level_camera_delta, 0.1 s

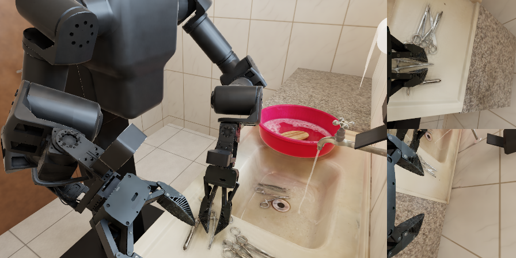R 1 369 246, 78 60 -20, -27 2 -96, 95. L 48 544 439, -19 83 -52, -94 0 34, 18. Camera 675, 0 49 87, 100 0 0

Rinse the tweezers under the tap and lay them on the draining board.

L516478510499492499500
